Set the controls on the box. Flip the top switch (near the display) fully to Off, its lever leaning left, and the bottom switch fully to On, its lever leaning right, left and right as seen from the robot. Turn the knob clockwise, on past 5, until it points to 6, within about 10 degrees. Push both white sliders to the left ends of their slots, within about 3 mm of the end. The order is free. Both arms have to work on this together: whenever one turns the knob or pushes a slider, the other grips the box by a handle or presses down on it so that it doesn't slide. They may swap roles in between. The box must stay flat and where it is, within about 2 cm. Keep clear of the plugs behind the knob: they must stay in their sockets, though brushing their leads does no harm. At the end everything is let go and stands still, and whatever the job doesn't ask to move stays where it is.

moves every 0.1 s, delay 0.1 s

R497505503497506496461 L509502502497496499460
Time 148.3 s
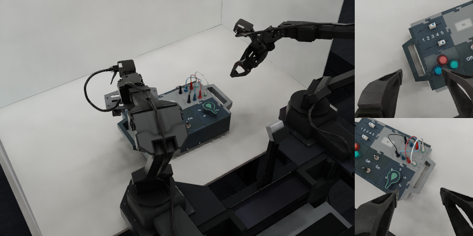C545 R548711520445581521547508588067 L464721479491589544598500520067

R493509506495512492461 L518503504494492497460
R488515508495512490474 L531503508493492497460
R485517509496510490493 L536502512494492498466
R486515510497508492500 L532500513496495499478
R487516509497508493500 L533501513496495499495
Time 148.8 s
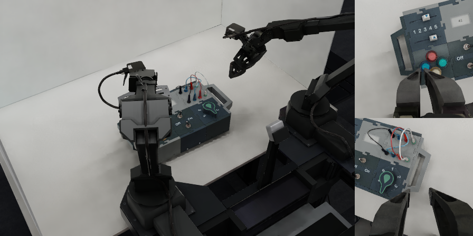C545 R546719523461589522564509576029 L475725480490594534595498533003

R487518508497509493500 L534503513495493499500
R489516507497508494500 L532503512496494499500
R490517506497508494500 L532506512496494499500
R490518505497509494500 L531507512496493498500
R490517504498508494500 L530506512497494498500
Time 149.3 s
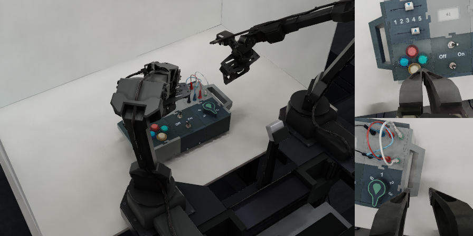C545 R544729525476595520577506564029 L489729483489597524590500543000

R492509502499504497500 L520502509499496499500
R493507502499502498500 L515503508499497499500
R494506502499503498500 L513504508499497499500
R494507502499504498500 L513505507499497498500
R494504502500503498500 L512503507500497498500
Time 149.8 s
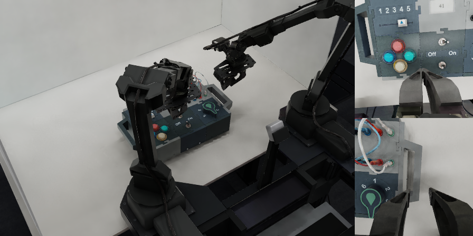C545 R543735526485597518583503556029 L497733485489598517588501548000

R495503502500502499500 L510502507500497498500
R494502501500501499500 L510500508501497498500
R494501502 L509500507
R495501501500501500500 L509499507501498499500
R495501501500501499500 L509499507
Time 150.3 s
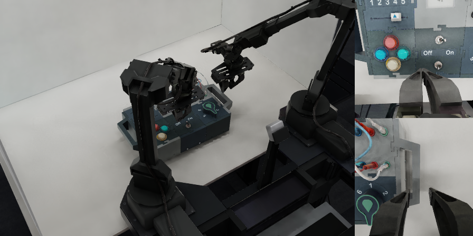C545 R543738526489598516585501552029 L500737485490598514586502552000

R494499502 L507497506
R494497501 L505496506
R495496501 L503495506
R495496501 L503494505
R495496501 L503494506
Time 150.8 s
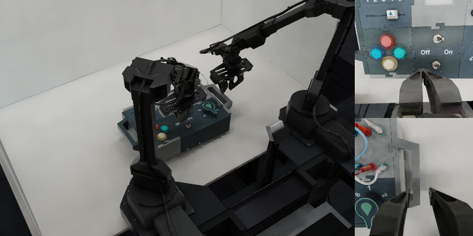C545 R542739526491598515586500550029 L501738486489599513585502552000

R495495501 L503494506
R495495501 L503494506
R495495501 L503494505
R495495501 L503494505
R495495501 L502495504
R496496501 L502495504
R497497500 L501495504
R499498500 L501496503
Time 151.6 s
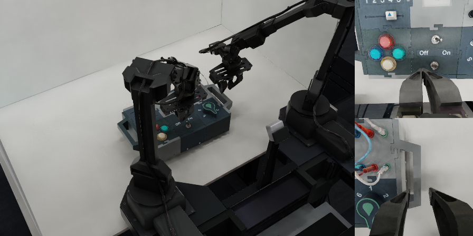C545 R542739527490598516586500551029 L502737486490599514585501552000

R499498500 L501497502
R499498500 L500497502
R499498500 L500497502
R499498500 L501497502
R499498500 L501497502
R499498500 L500497501
R499498500 L501497501
L501497501
L500497501
L500497501
L500497501
L500497501
L500497501
R499513502 L501504500
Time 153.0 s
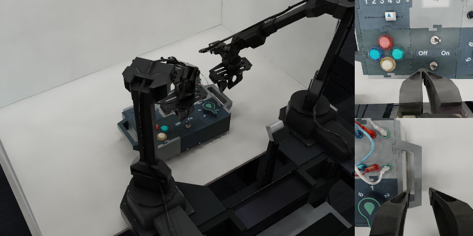C545 R541738527490598516586500551029 L502737487490598514585501553000

R497526502 L502512499
R499533502 L502517498
R503534501 L500522495
R505527501 L500519495
R505520500 L501515495
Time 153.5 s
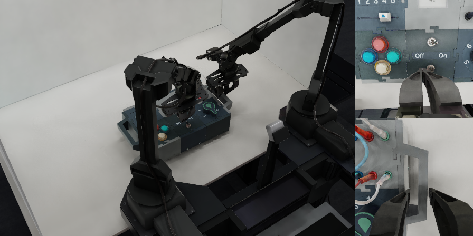C545 R538747528488598517585502552029 L503740488491598517585498553000

R506513500499501498492 L505512497
R508509499499502498492 L509509500
R507507499499501498474 L512506504
R506506498499500498478 L514503507
R503506496499500499486 L513503506
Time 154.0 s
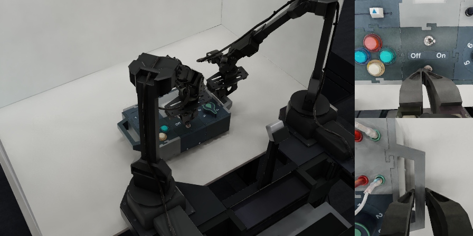C545 R539750529489598518586500551014 L506743489490598516585500553000

R503505496499500499486 L508503504
R503507496499500499486 L498502505
R503508496 L487501507
R503507495 L492500519
R504507496 L498500528
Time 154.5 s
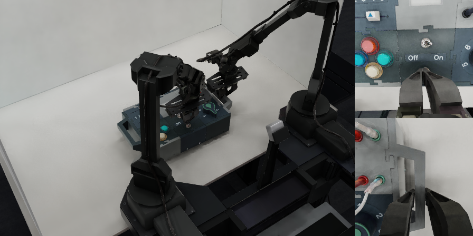C545 R539750529489598518586500551014 L505743491490598515585501552000

R503507495 L507501533
R503507496 L510503534
R503507496 L504503526
R503507496 L496502517
R503507496 L487502505
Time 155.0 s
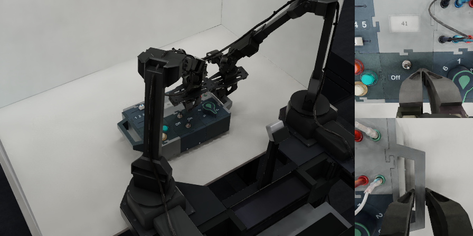C545 R539750529489598518586500551014 L508743504490598516585500552000

R503507496 L481502497
R503507496 L479502491
R503507496 L479501487
R503507496 L483500490
R503507496 L485501492
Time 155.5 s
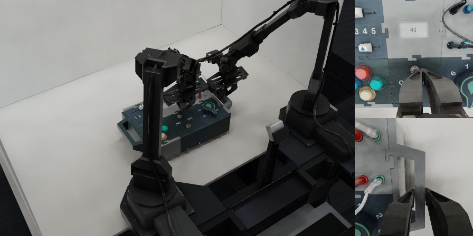C545 R539750529489598518586500551014 L503743503490598516585500552000

R503507496 L493500506
R503507496 L497499519
R503507496 L482501519
R503507496 L469503512
R503507496 L467503506
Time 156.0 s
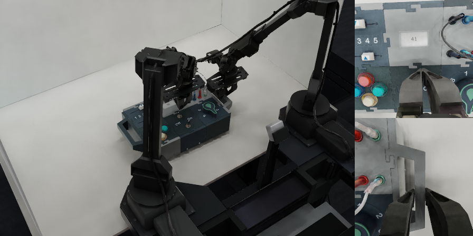C545 R539750529489598518586500551014 L500743507490598516586500551000

R504507496 L469504499
R504507496 L475505494
R503507496 L477505490
R503507495 L482502491
R504507496 L485500491
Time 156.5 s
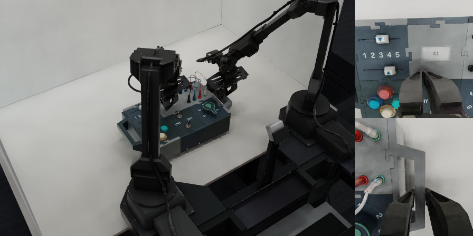C545 R539750529489598518586500551014 L489744507490598515585501552000

R504507496 L488500491
R503507495 L488501491
R504507496 L488501492
R503507496 L489501492
R503507495 L489500492
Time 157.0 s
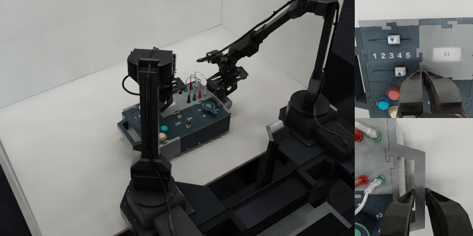C545 R539750529489598518586500551014 L485745505490598515585500552000

R503507496 L489500491
R503507495 L490500493
R503507495 L493500494
R503507496 L495501495
R504507496 L497500496
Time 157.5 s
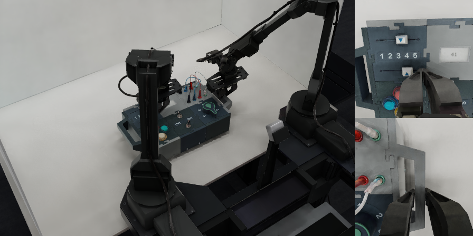C545 R539750529489598518586500551014 L482745504490598515585500552000

R503507496 L497500496
R503507495 L497500496
R503507496 L497500496
R504507496 L497500496
R503507495 L497500496
R503507495 L497500497
R504507496 L498500499
R504507496
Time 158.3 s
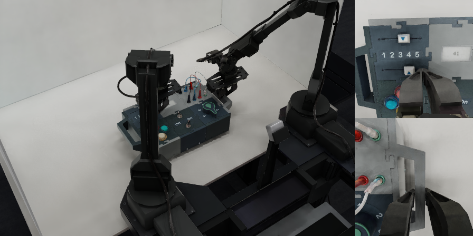C545 R539750529489598518586500551014 L482745503490598515585500552000

R503507495
R503507495
R503507496 L492501495
R504507496 L484502490
R504507496 L478501487
R503507495 L476501486
R503507495 L476500485
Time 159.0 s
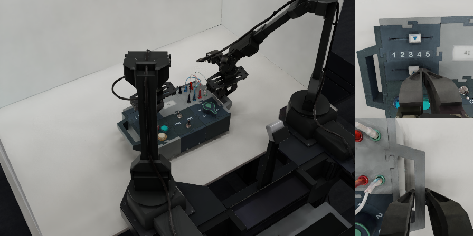C545 R539750529489598518586500551014 L477745500491598515586500552000

R504507496 L476501485
R504507496 L480501488
R504507496 L483501490
R503507495 L490501494
R504507496 L493501495
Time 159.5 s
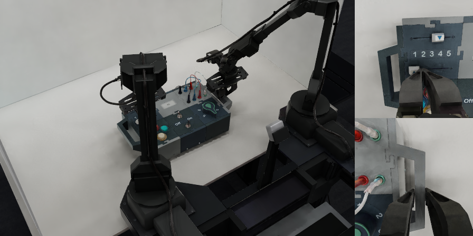C545 R539750529488598518586501551014 L470744495491598516586499551000

R504507496 L503501507
R504507496 L513500518
R504507496 L514500519
R504507496 L517501527
R504507496 L516502534
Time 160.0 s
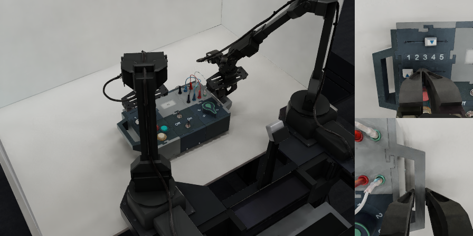C545 R539750529488598518586501551014 L472744499490598515585500553000

R504507496 L515502534
R504507496 L505502533
R504507496 L494503534
R504507496 L485503520
R504507496 L480502505
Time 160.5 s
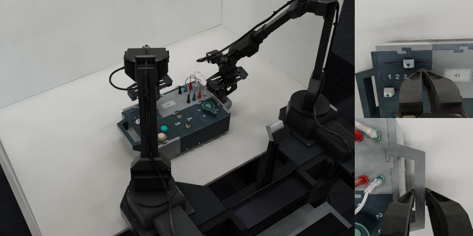C545 R539750529488598518586501551014 L474745512490598515586500552000

R504507496 L477501494
R504507496 L478501490
R504507496 L478501487
R504507496 L477500486
R504507496 L480499489
